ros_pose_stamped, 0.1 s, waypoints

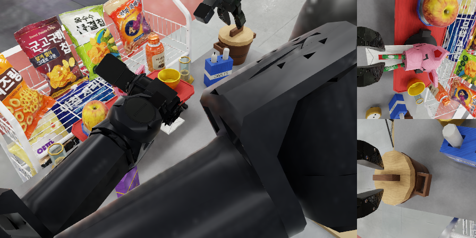R 484 -520 147, -3 -50 -87, 100 -6 0, 40. L 385 10 179, 45 -49 -75, -11 -86 50, 25. Camera -13 426 726, 44 -55 -71, -78 -62 0
right_pose: {position: {x: 0.4835, y: -0.5204, z: 0.1475}, orientation: {x: 0.704, y: 0.663, z: -0.186, w: 0.177}}
right_gripper: {position: 0.0396}
left_pose: {position: {x: 0.3849, y: 0.0100, z: 0.1788}, orientation: {x: 0.935, y: 0.009, z: 0.237, w: 0.265}}
left_gripper: {position: 0.0251}

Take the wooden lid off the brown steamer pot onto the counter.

right_pose: {position: {x: 0.4807, y: -0.5316, z: 0.1285}, orientation: {x: 0.706, y: 0.661, z: -0.186, w: 0.173}}
right_gripper: {position: 0.0400}
left_pose: {position: {x: 0.3851, y: 0.0099, z: 0.1785}, orientation: {x: 0.935, y: 0.011, z: 0.238, w: 0.264}}
left_gripper: {position: 0.0264}
